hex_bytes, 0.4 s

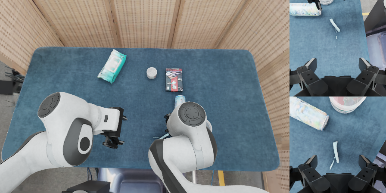R 124 725 109, 1 100 0, 36 0 -93, 85. L -86 654 109, 42 91 -4, -9 0 -100, 85. Camera 852, 0 93 36, 100 0 0

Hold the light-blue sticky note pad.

7B97D38808028007B100184F7FA87481B8517F7004
